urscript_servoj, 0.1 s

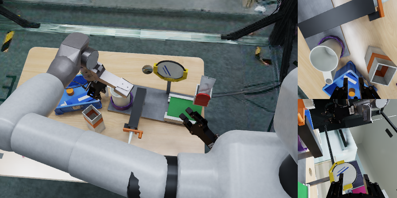R joints 13 16 -78 -68 -56 8 -50, 328 138 186, 63 73 25, -1 -32 95, 41. L joints -80 74 105 -84 5 -14 -61, 397 442 161, 5 -6 -100, -91 40 -7, 22. Camera -147 225 1115, 49 4 -87, 8 -100 0
servoj([0.2292, 0.2764, -1.3640, -1.1807, -0.9715, 0.1433, -0.8715]) # right
rq_move(105) # right
servoj([-1.4042, 1.2843, 1.8362, -1.4606, 0.0913, -0.2441, -1.0580]) # left
rq_move(176) # left

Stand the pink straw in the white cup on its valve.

rq_move(101) # right
servoj([-1.4218, 1.3966, 1.8457, -1.5541, 0.2180, -0.2905, -1.0263]) # left
rq_move(173) # left
